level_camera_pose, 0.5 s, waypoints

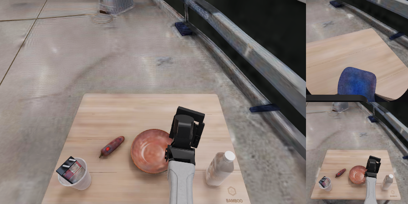R 131 618 367, 33 51 80, 92 0 -38, 59. Camera 741, 0 75 66, 100 1 0
R533654342533551580592500462059

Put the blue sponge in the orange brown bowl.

R506653332535552578591500459018
